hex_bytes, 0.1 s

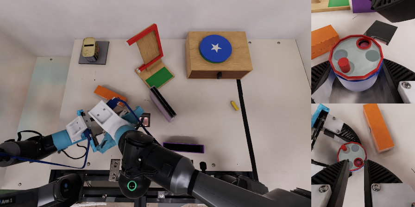R -142 482 82, -45 80 40, 67 1 74, 21. L -180 566 89, 75 50 43, 50 0 -87, 64. Camera 585, -1 96 28, 100 1 0

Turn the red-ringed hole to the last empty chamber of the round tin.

8317B68428A38F1743C8C800800800800800800720
